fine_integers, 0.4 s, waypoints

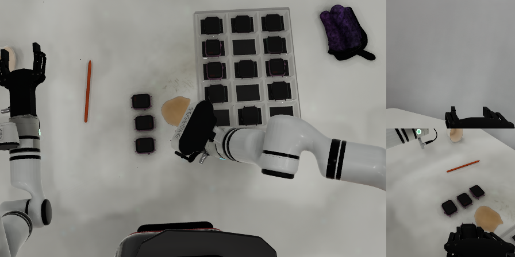R 307 0 53, 26 46 -85, 87 -49 0, 36. L 484 317 141, 100 7 -1, 7 -98 19, 62. Camera 96 -9 1033, 23 -1 -97, -6 -100 0
30670,-9,5337,-24014,-14066,-6871,3570,48448,31650,14139,21617,2761,21453,6200

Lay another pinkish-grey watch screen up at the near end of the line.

27569,4691,5332,-21198,-17115,-6089,2480,48448,31650,14139,21617,2761,21453,6200
